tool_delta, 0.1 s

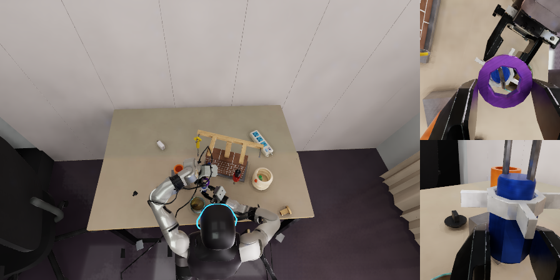R -5 1057 412, -86 0 50, 50 0 86, 30. L -2 962 412, 33 95 -1, 3 -2 -100, 43. Camera 1189, 2 83 56, 100 -3 0

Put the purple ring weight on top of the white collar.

R500500500500500500470 L497500505501500501457
